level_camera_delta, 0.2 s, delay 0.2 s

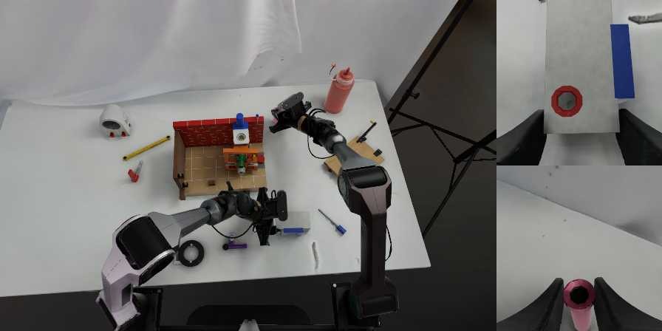R 94 861 611, -54 49 69, 79 0 62, 23. L 76 890 235, 52 85 2, 1 2 -100, 52. Camera 940, -1 91 42, 100 1 0

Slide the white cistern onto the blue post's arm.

R501485500500501499477 L500485500500500500459
